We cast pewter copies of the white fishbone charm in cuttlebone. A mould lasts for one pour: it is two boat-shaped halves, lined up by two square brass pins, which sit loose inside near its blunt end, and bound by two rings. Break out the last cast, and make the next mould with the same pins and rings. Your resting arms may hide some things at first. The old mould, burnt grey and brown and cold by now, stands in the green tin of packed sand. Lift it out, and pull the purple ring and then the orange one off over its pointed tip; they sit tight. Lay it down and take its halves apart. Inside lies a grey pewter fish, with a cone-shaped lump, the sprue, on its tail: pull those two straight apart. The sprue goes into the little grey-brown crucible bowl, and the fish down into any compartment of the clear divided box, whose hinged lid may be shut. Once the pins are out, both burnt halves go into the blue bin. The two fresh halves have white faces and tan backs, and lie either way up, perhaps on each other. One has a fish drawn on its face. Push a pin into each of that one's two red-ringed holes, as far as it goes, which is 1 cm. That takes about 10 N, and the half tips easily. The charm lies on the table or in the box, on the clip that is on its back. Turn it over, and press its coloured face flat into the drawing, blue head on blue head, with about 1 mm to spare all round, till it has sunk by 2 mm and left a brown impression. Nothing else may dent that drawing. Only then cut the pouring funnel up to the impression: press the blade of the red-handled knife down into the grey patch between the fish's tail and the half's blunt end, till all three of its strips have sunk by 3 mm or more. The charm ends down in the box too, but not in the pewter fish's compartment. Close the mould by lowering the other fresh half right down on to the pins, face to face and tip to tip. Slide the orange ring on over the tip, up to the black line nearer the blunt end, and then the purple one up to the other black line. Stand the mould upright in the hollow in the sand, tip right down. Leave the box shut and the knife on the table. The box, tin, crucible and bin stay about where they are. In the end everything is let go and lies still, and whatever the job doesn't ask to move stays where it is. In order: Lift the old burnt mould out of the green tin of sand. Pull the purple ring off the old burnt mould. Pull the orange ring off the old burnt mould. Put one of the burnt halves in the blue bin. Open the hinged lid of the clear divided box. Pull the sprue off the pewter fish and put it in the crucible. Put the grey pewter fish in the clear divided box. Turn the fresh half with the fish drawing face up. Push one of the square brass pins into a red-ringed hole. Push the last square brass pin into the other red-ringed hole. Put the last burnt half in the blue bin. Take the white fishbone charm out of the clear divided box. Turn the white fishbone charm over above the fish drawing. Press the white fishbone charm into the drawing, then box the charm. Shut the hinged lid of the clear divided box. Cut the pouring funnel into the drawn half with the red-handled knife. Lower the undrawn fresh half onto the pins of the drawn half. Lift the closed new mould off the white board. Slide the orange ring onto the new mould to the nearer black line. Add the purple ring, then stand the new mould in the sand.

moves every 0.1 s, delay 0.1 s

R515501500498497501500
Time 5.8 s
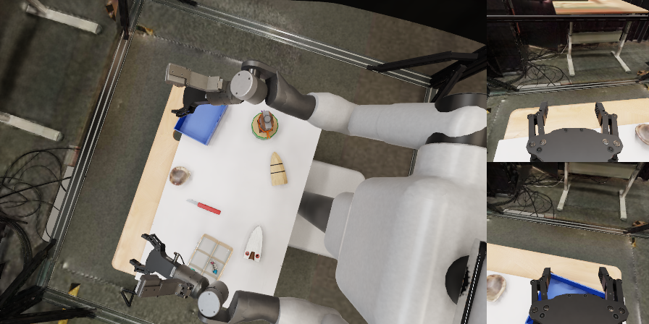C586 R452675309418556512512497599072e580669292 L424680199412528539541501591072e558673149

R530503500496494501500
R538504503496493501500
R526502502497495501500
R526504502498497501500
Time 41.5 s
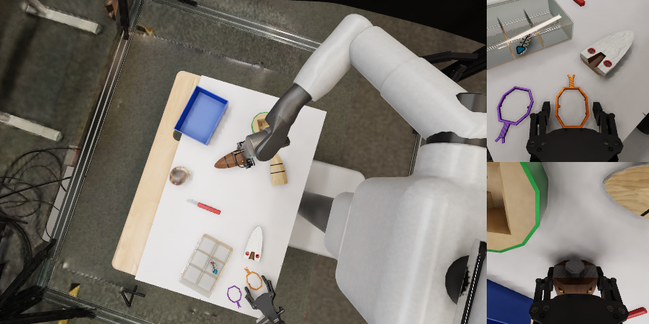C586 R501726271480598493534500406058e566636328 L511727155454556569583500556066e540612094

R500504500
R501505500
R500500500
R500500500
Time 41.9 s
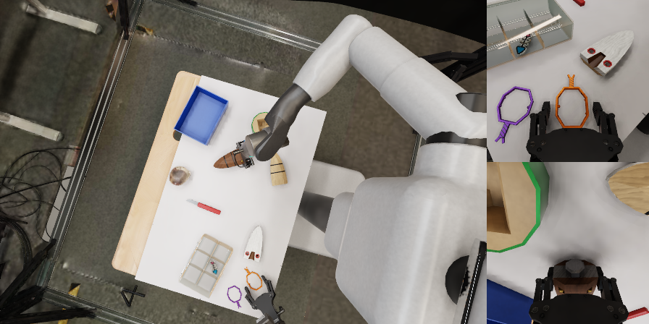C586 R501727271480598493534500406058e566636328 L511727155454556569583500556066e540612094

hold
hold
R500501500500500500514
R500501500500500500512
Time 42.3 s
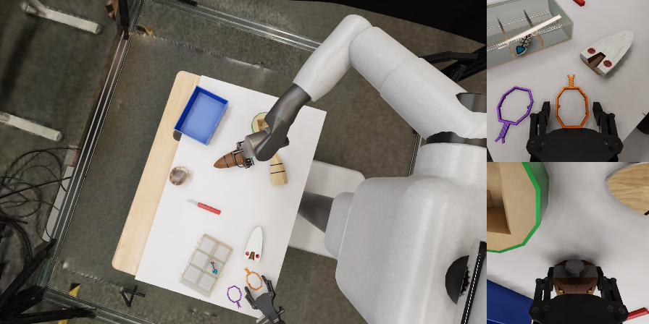C586 R501727271480598493534500406059e566636328 L511727155454556569583500556066e540612094

R500501500500500500511
hold
hold
hold
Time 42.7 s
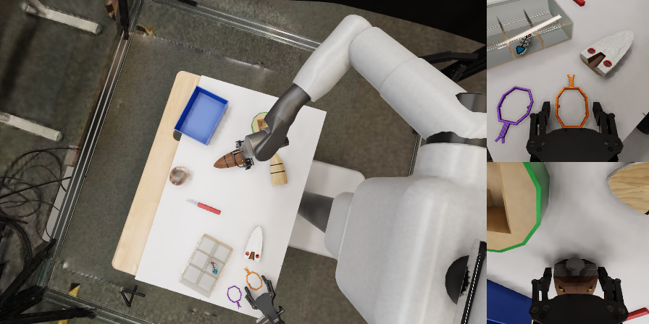C586 R501727271480598493534500406070e566636327 L511727155454556569583500556066e540612094

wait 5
R496495499501500498500
R492491497501500496500
R487487496501500497500
R487487498502500497500
R492492499501500498460e484489497
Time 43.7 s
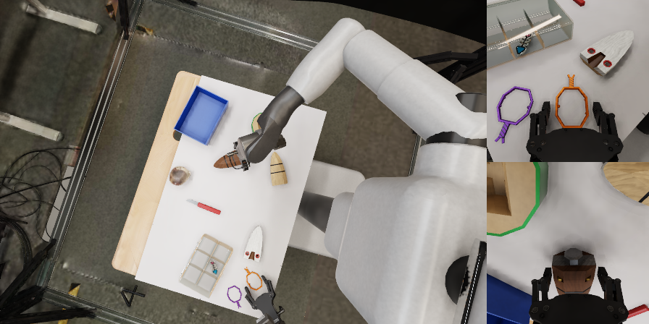C586 R498723269486599495534500406070e561635326 L511727155454556569583500556066e540612094

R495496500501500500460e490489500
R500500502501499500460
R501500501500499500460
R501500501500500500460
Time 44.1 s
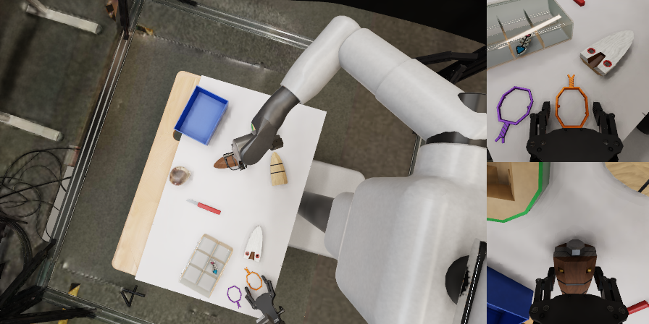C586 R497722269486599495535500406058e559633325 L511727155454556569583500556066e540612094

hold
hold
hold
hold
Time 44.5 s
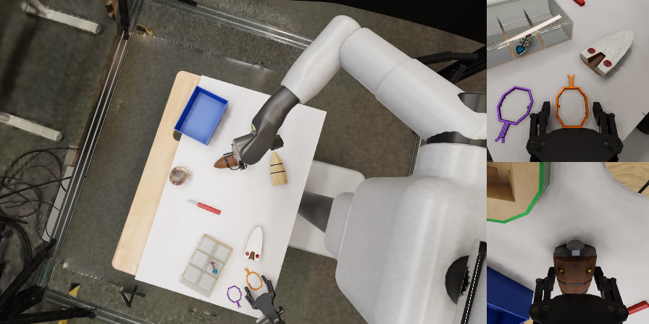C586 R497722269486599495535500406058e559633325 L511727155454556569583500556066e540611093

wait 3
R500490500 L496488498500496501460
R500481500 L491475496501492501460
R496471501500502500490 L478477503502488502460
R493465502500504501490e493477507 L467486510502485503464
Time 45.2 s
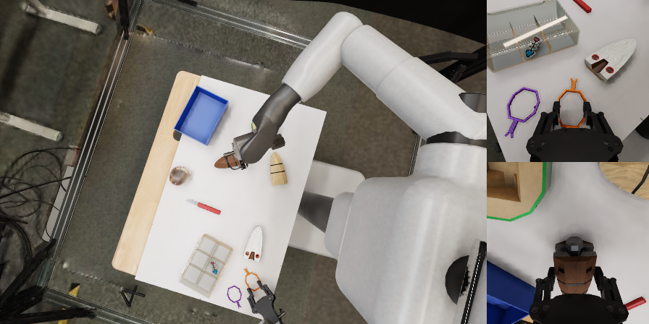C586 R498716269488599495533500406058e558630327 L508721154446556563576500565024e543608092

R492472502500504501490e493477506 L473492513502489502476
R490485506500508501490 L475493517503489501491
R488494509499514501490 L469493518503486502500
R489497509500512501490 L475493519503490502500
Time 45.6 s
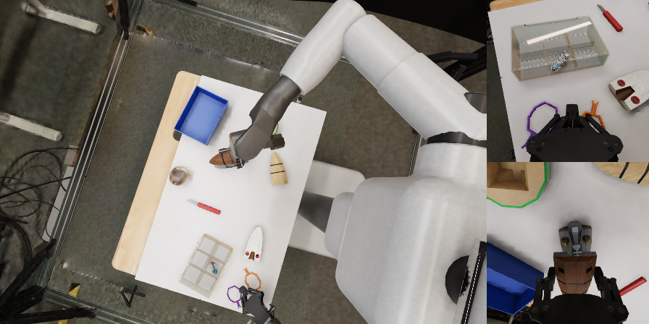C586 R494709271486599496521499402058e557624328 L495718156433553551561502579000e542609093

R487496509500513501490 L475493520503490502500
R486495509499515501490 L469493518502487502500
R487495507499512501490e495492500 L475493520503490502500
R486495507499513501490e493490499 L489496515503497501500
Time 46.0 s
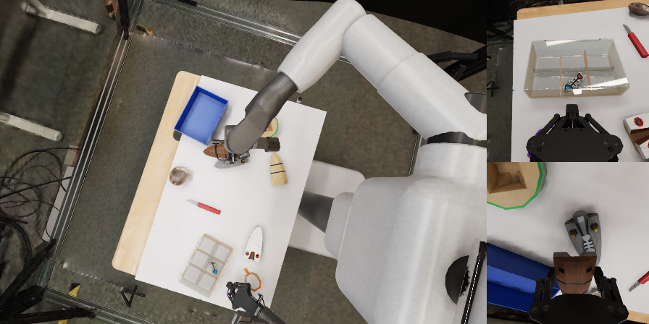C586 R490708275484599498502498400058e556624328 L485715160424551540547502588000e539612094

R484495510499517501490 L498499509
R482495513499520501490 L499500507
R482495512499520501490 L499500506
R482494511499519501490 L499500506
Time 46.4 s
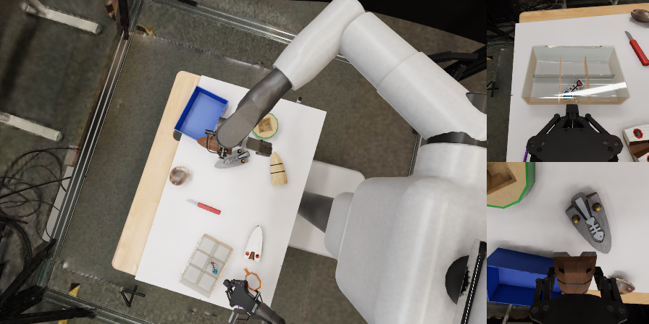C586 R484706280483599501476497403058e554621327 L485715161424550540547501588000e538613095

R482494511499519501490e490489497 L499499507
R482494511499520501490e489487497 L499499504
R482494513500519501490 L500500503
R484496512499519501490 L501500502
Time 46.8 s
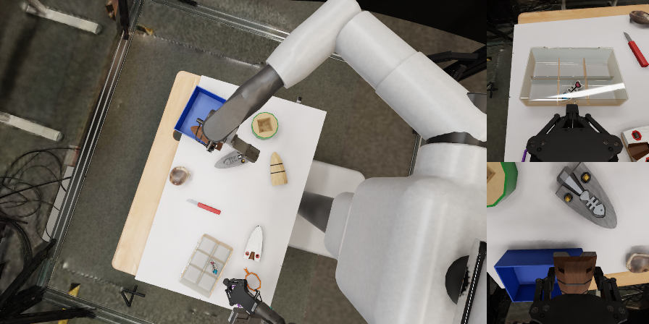C586 R478704285483598505450496414058e551619326 L484715162424550541548500588000e537613095

R484497511499520501490
R486499510498520501490e491492495
R487501509498519501490e491490496
R487500513500519501490
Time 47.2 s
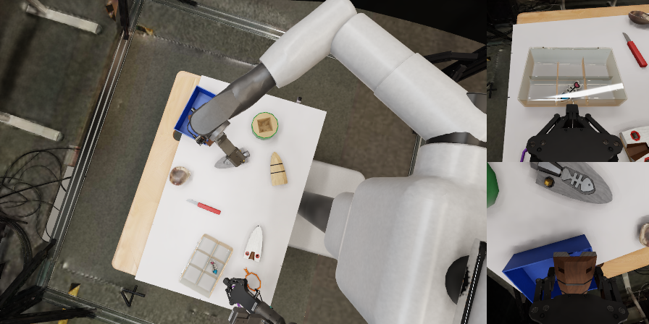C586 R472704289484598507427493432058e548618324 L484715163424550541548500588000e537614095

R488501511499519501490
R488502509498519501490
R489503509498520501490e492496494
R489502509498520501490e491494494
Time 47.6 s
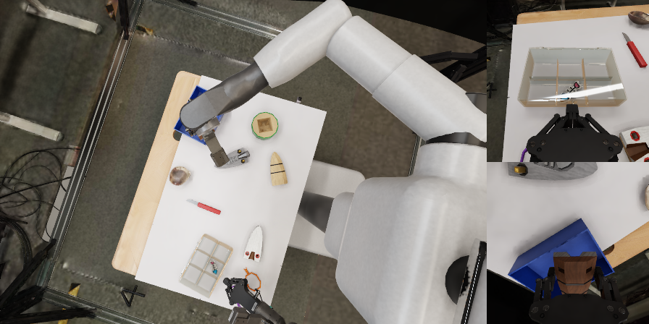C586 R468704293484598509413491452058e546618322 L484715163424550541548500588000e537614095

R487501512499519502490
R487501511498519502490
R488502509498519501490
R489506508498520501490e490500490
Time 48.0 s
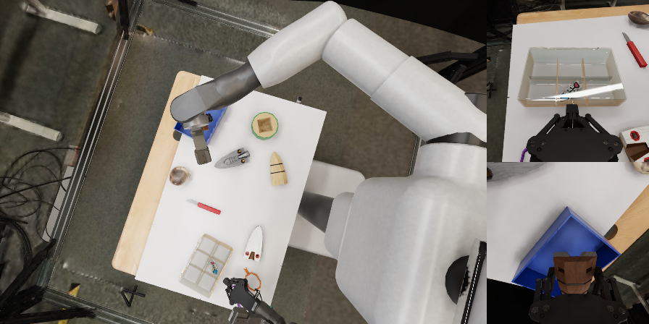C586 R463705298485598512403488478058e543617320 L484715163424550541548500588000e537614095

R489509508498520501490e490500489
R493518508500511500490
R496524503500504500490
R502527498
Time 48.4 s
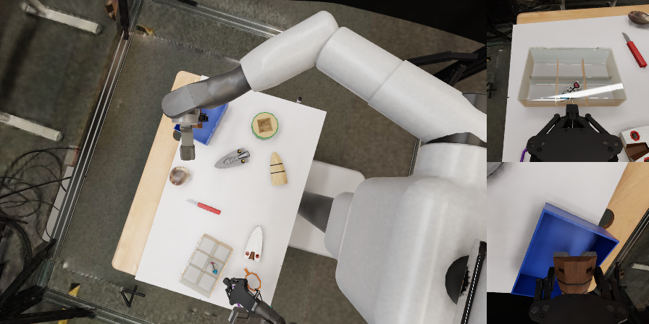C586 R460711302487598513401487500058e540619316 L484715163424550541548500588000e537614095

R501520498
R500516498
R500513499
R501512498
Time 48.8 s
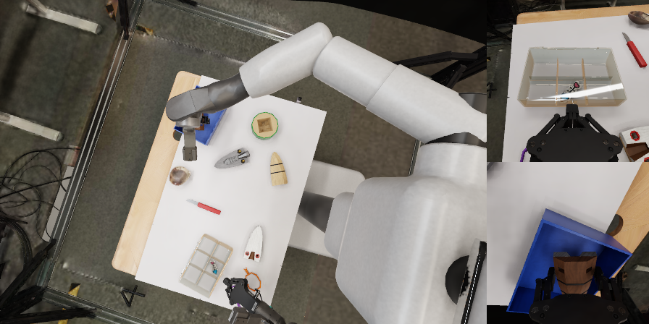C586 R460718301487598513401487500058e539623313 L484715163424550541548500588000e537614095

R501510498
R500509498
R500509499e497499496
R500509498e497499496
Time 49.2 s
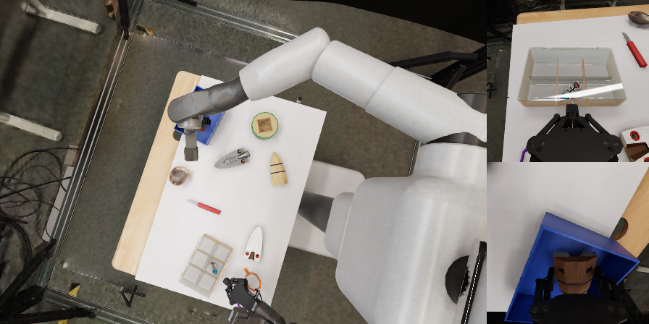C586 R460722301487598512401487501058e539624312 L484715163424550541548500588000e537614095

R500506500
R499503499500500500514
R500502498499500500510
R500501497499500500508
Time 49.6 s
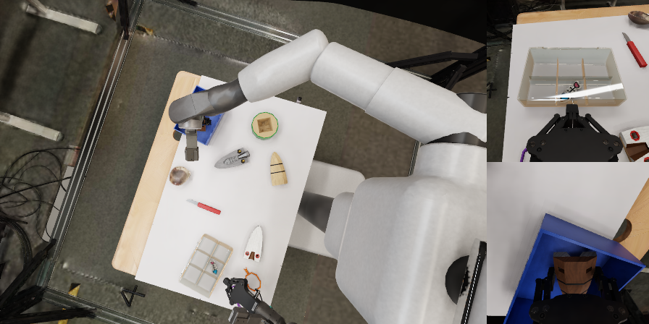C586 R460723302487598513401487500067e538624311 L484715163424550541548500588000e537614095

R500501498
R500501498
R500501498
R500501498
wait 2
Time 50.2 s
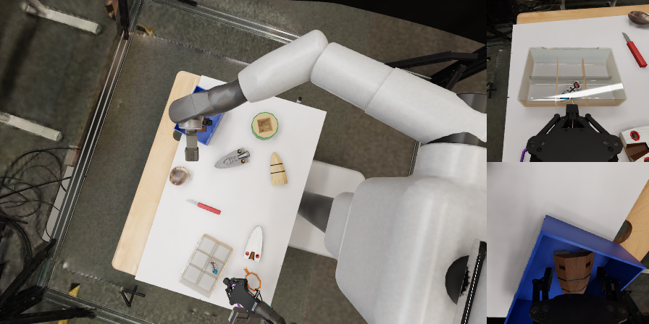C586 R460723301487598512401487501067e538623311 L484715163424550541548500588000e537614095

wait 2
R500485500 L500507500
R500470500 L501514500
R498460501 L503519501
R498474500 L503513502
